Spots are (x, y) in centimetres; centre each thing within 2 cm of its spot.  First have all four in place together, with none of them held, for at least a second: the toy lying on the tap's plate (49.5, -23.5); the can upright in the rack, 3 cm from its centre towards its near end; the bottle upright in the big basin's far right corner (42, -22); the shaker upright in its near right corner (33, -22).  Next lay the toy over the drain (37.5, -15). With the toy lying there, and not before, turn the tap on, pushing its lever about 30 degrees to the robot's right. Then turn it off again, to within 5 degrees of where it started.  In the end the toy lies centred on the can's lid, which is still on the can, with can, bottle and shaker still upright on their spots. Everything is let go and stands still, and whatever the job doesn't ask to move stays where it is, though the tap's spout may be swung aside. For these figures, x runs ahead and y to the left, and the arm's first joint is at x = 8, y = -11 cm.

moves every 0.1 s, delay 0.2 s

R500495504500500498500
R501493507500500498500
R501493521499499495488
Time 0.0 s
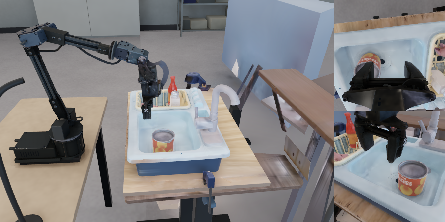C531 R485602416505600505499495600052

R500494533499498492488
R499497529499496493493
R500500527498497493500
R500503530497498492500
R499503533497496492500
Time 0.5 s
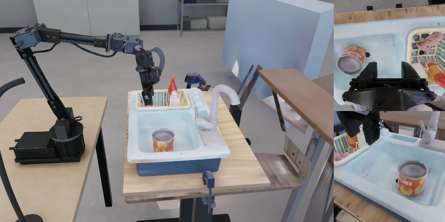C531 R486598429517598507498493600041

R499504534497495492500
R500505534496496491500
R500506531497496492500
R499506519497496496500
R500508515497497496500
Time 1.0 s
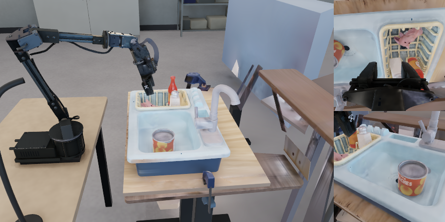C531 R485598446532594507493495600041

R502510514497498495500
R500511514497498497500
R500511511497498498500
R501510509497498497500
R501508506497499498500
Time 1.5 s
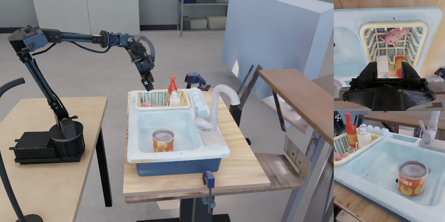C531 R485599453538592508491495599041

R501510502497499499500
R502512500
R502513500
R501513501497499499500
R501510500
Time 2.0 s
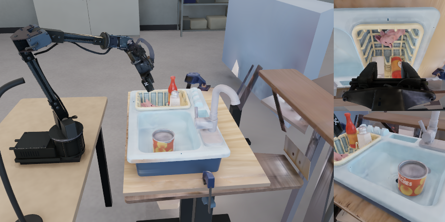C531 R485601456540591508490496599041

R501507499
R502505499
R502505499
R502506499
R501504499
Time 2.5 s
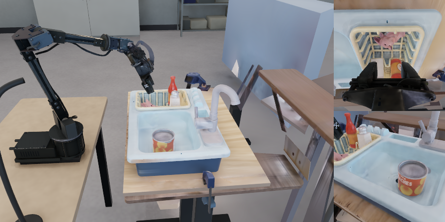C531 R485603456541591507490497599041

R500502499
hold
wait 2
R500500499500503500500
R500500499499506500500
R501502499497510501500
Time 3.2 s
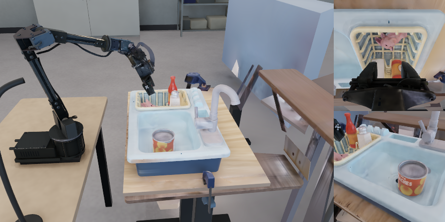C531 R486604456541591505492498600041

R501504499496514502500
R500506499495516503500
R499505500496517503500
R499505500496517504500
R500506500496517504500
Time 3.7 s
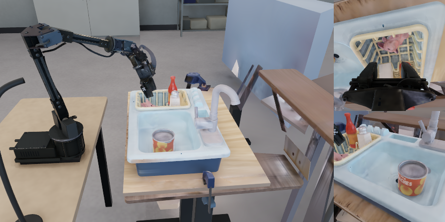C531 R485607455537592490518503598041

R500506500496517504500
R499505500496517504500
R500505500496518504500
R499506500497517505500
R499506500498518505500
